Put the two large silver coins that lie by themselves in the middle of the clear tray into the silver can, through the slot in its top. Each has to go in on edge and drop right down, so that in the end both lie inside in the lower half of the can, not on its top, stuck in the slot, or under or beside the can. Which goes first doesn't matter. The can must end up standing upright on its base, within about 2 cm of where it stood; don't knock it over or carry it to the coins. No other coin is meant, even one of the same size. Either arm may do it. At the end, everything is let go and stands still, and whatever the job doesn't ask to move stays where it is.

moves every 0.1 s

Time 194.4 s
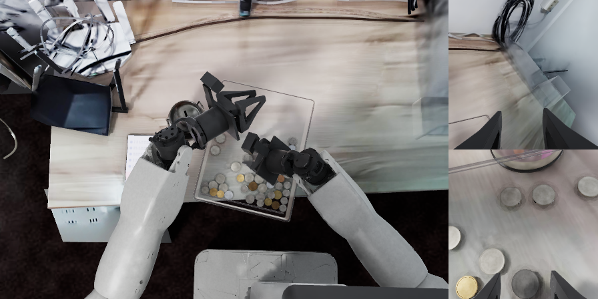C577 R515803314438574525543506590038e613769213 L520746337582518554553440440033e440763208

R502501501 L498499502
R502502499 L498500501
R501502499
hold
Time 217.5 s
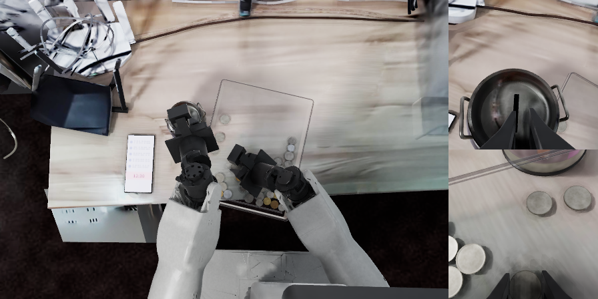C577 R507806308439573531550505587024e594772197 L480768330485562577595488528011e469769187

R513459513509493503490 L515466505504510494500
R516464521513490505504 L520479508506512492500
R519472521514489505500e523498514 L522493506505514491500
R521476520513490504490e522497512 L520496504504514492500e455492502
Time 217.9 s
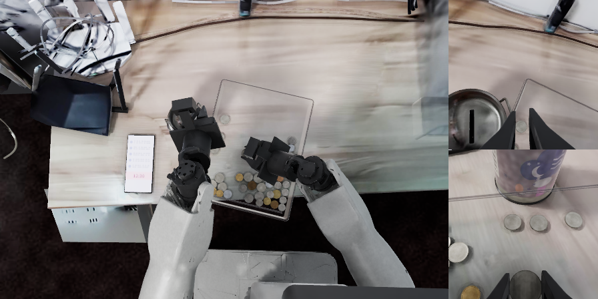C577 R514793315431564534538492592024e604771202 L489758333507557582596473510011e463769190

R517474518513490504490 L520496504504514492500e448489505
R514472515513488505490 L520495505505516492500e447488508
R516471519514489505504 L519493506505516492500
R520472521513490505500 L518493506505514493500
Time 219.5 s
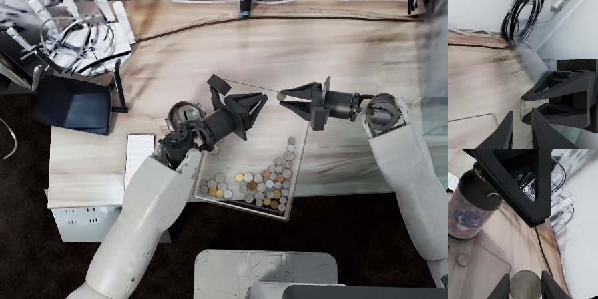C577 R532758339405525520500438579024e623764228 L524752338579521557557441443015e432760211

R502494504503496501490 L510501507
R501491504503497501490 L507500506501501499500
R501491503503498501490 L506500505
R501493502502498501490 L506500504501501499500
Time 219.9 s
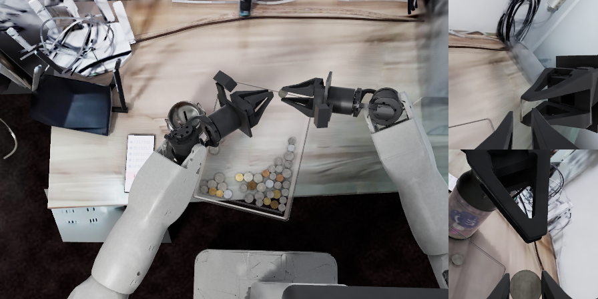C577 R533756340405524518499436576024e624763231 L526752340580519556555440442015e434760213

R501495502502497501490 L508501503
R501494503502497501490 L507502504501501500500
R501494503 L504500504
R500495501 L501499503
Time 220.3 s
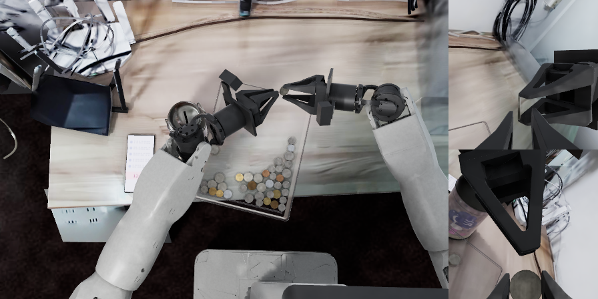C577 R533755341404523517498434575024e624762232 L529753340581518555554440441015e435761215

R500497499
R500498499
R500498499
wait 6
R500500500501500500504 L503501500500500499505
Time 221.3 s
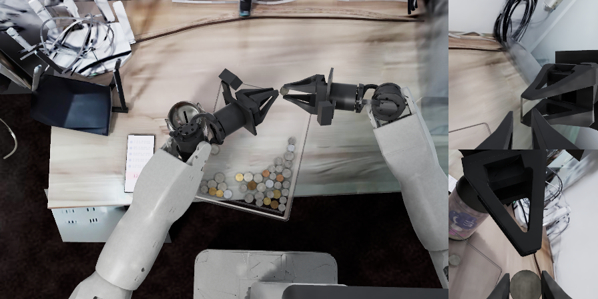C577 R533755341404522516497434575024e624762233 L529753341581518556554441440016e436761215

R499500500501500500490 L505503500500500499505
R500500500500500500493 L505503500
R500501500500500500493 L505502501
R500500500500500500493 L505502503
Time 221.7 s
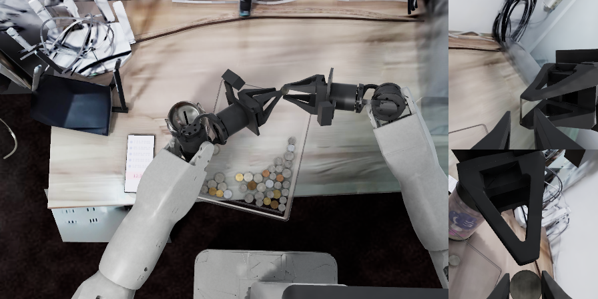C577 R533755341404522516497434575024e624762233 L531754341581517555553440440019e437762215

L506502503
L506503502
L504502501
hold
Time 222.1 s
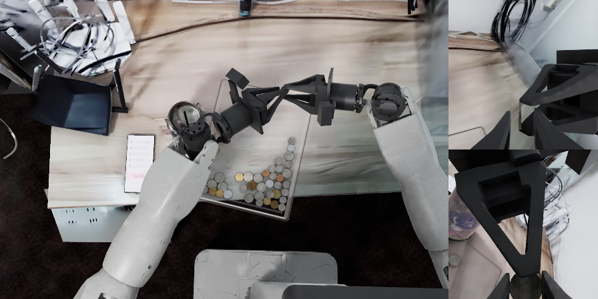C577 R533755341404522516497434575024e624762233 L533754342582517555553440440019e438762216

hold
hold
L500500500500500501480
L500500500500500500480
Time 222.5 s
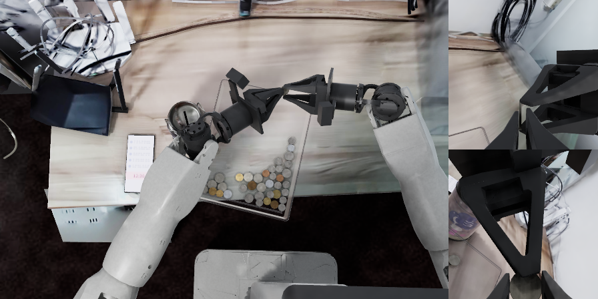C577 R533755341404522516497434575024e624762233 L533754342581517556554440440004e438762216

L500500499500501500493
hold
hold
hold
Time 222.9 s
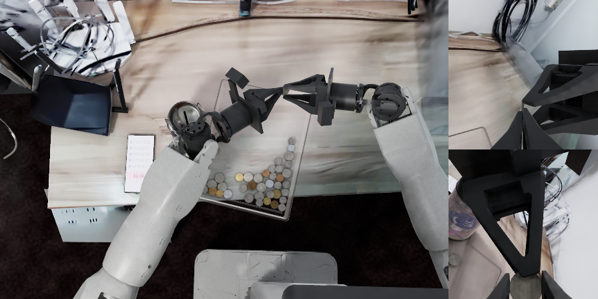C577 R533755341404522516497434575024e624762233 L532754342581517555554440440001e438762217

hold
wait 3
R500500500500500500514
R500500500500500500511
R500500500500500500507
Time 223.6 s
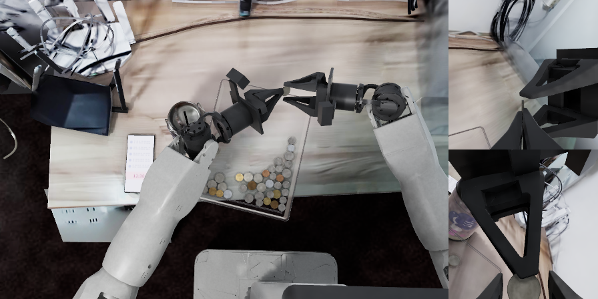C577 R533755341404522516497434575034e624762233 L533754342582517555553440440001e438762216

hold
L499500502
hold
R502501501 L485497496499495503499
R504502502 L471495491498492506499
R504503502 L473495488498493504499
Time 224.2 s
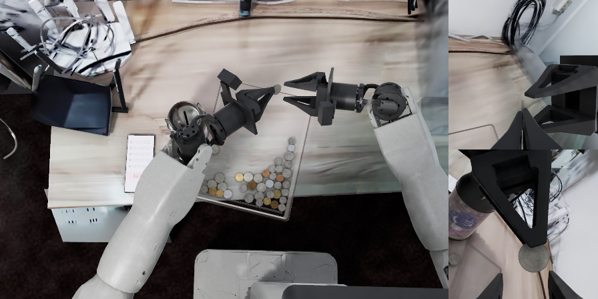C577 R534755341404522516497434575034e624762233 L526751341577521561560443444001e436761213

R506503503 L476504489496491507499
R507503503 L475506490495487509499
R508503503 L475503488495486509499
R508503503 L474503489495485509499
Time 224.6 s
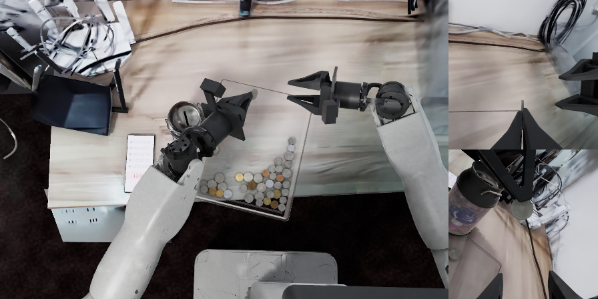C577 R536756342404522516497434575034e625762233 L514753339560535572577450461001e435761205

R508503503 L474504490494485510499
R507503503 L474503490495486509499
R508504504 L474502491495486509499e500499488
R507504503 L473503491495485510499e498498491
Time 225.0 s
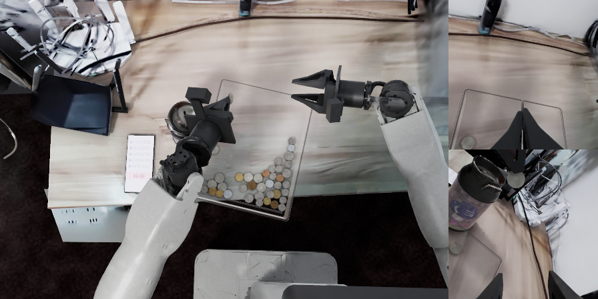C577 R539757344404522516497434575034e626761233 L501754337536548580590460483001e438762199

R508504503 L472501491495486510499
R508503503 L473502491495486510499
R508503503 L474503491495485510499
R508503504 L474502491496485510499e513505496
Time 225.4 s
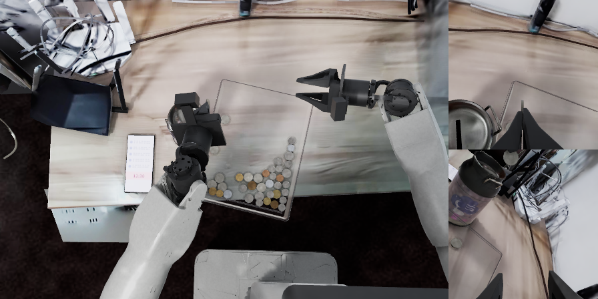C577 R541759345404522516497434575034e627761233 L490755334510557581597475505001e441763198

R508503503 L473501492496485509499e515506496
R507503503 L473502492496486509499
R505502502 L485502495497491505499
R503502501 L495509497499496502499
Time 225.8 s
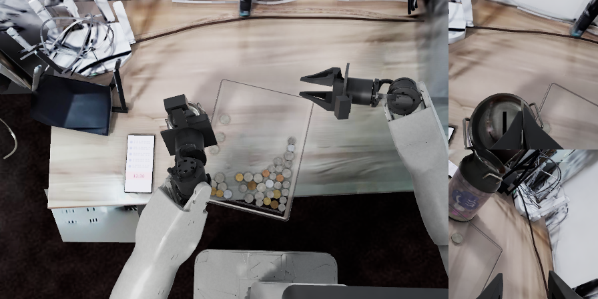C577 R543759346404522516497434575034e628761234 L481755332490560579597486522001e446765196

R503501501 L497514498e515504490
R503501501 L495517498499498501499e518504488
R503501501 L498519496497497500499
R503501501 L499513498
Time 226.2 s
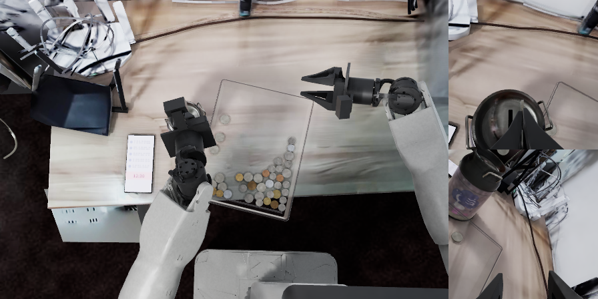C577 R544760346404522516497434575034e628761234 L479760332488561578596488524001e451766193

R502501500 L498510498
R502501500 L497509498500499501499e514503492
R502501500 L497510498e519504491
R503501501 L499512497499498500499
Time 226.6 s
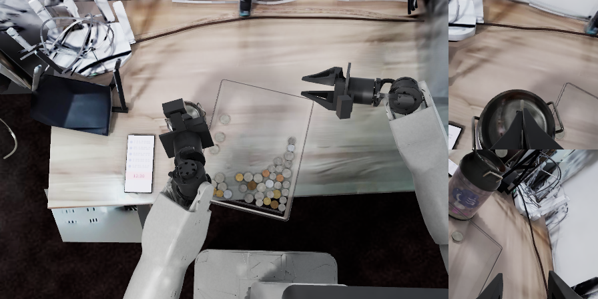C577 R544760346404522516497434575034e628760234 L478763332485560579596489526001e454767192

R502501501 L501510498
L499505498
L499502499e507501498
L500502499e507501498
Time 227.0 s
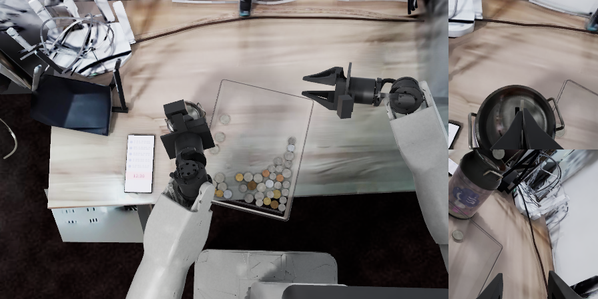C577 R545760346404522516497434575034e628760234 L478764331485560578596490526001e455767191

L501503498
L501503498
hold
hold
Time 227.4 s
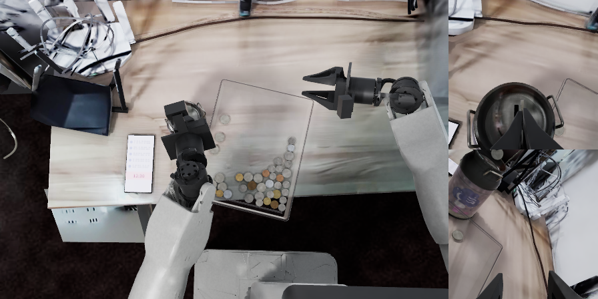C577 R545760346404522516497434575034e628760234 L478765331486561578596489526001e457767190

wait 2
L499503500
L498506500
L498507500e508501496
L498508500e510502496
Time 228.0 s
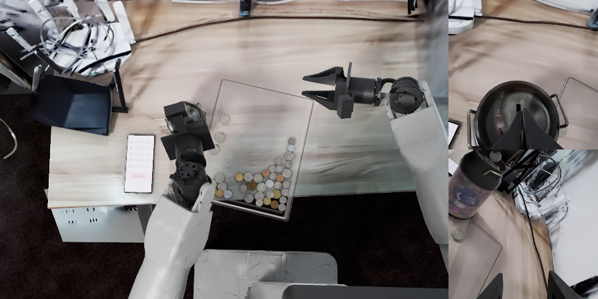C577 R545760346404522516497434575034e628760234 L477767331485560578596490526001e457767189

L499506499
L501504499
hold
hold
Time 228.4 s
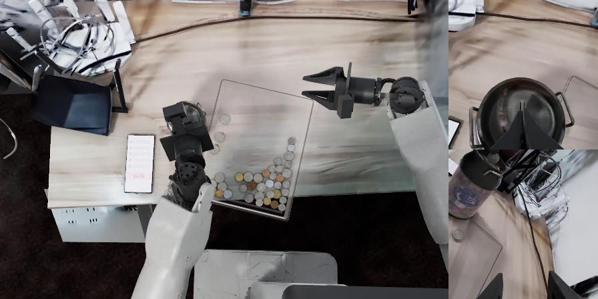C577 R545760346404522516497434575034e628760234 L477768331485561578596489527001e459768188

hold
L500502501
L501505501
L501508501
L501507500e508501498
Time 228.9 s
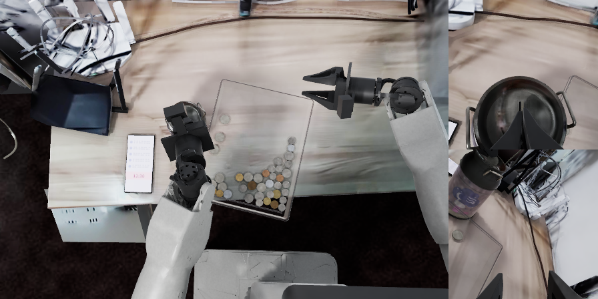C577 R545760346404522516497434575034e628760234 L477770331485560578596489526001e459768188

L500504500e508501498
L502502499
hold
hold
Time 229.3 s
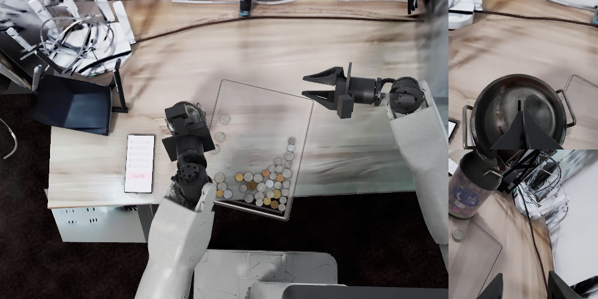C577 R545760346404522516497434575034e628760234 L478771331485560578596489526001e460768187

hold
L500500500499500500514
L500500500499500500511
L500499501500500500507
hold
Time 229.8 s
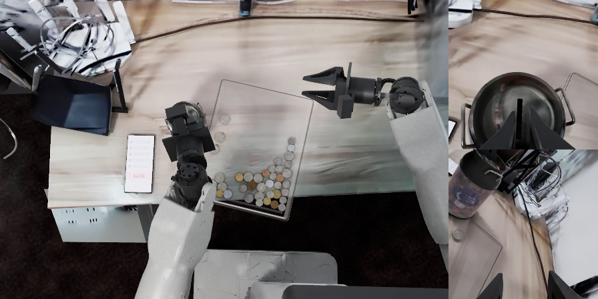C577 R545760346404522516497434575034e628760234 L478771331486561578596490526011e460768187

hold
hold
L500489499
L500477499
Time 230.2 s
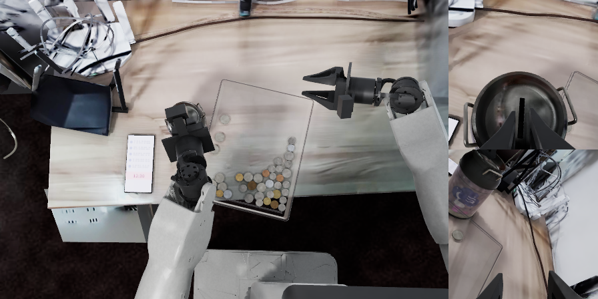C577 R545760346404522516497434575034e628760234 L478770330485562577596491526011e460768187

L503469495504501501514
L506467493508503502514
L505473486509504504527
L506479480509505506521e481489472
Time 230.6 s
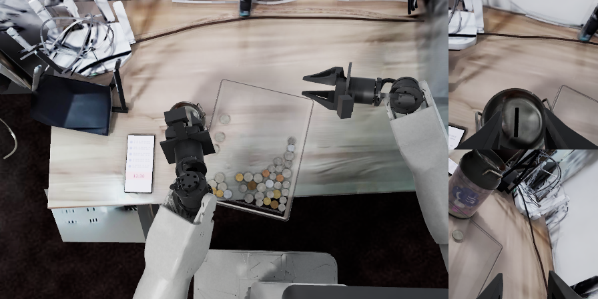C577 R545760346404522516497434575034e628760234 L478757327485553584597492522038e458767185

L504490485505503504511e491493480
L502498493
L503501499
L501499501
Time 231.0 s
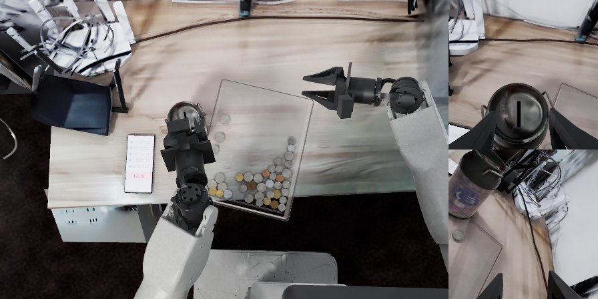C577 R545760346404522516497434575034e628760234 L479755324485550585598494520044e455765180

L501499501
L501498501
L501499501
L501499501
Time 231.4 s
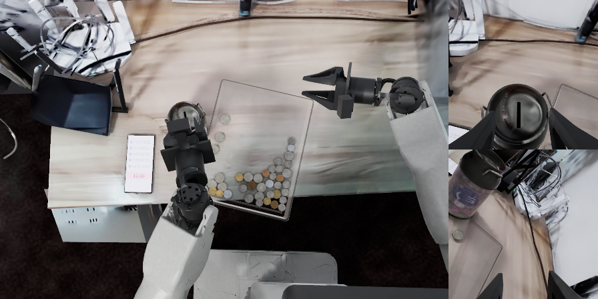C577 R545760346404522516497434575034e628760234 L479755324485550585598494520044e455765180

hold
hold
hold
hold
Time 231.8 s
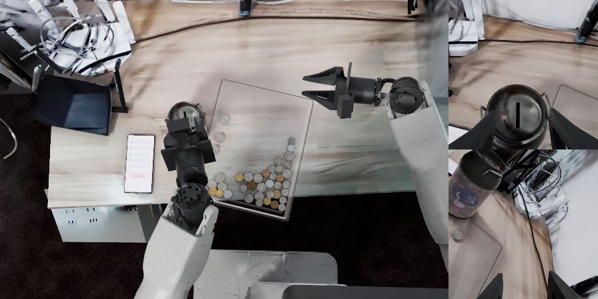C577 R545760346404522516497434575034e628760234 L479755324485550585598494520044e455765180

hold
hold
hold
hold
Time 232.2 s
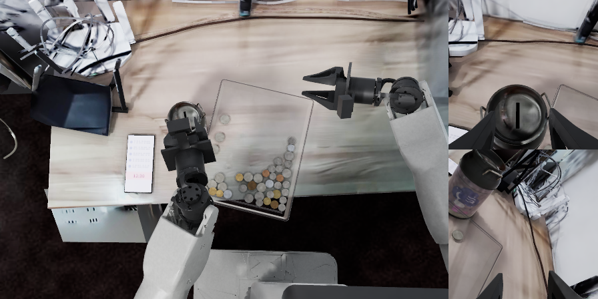C577 R545760346404522516497434575034e628760234 L479755324485550585598494520044e455765181

done
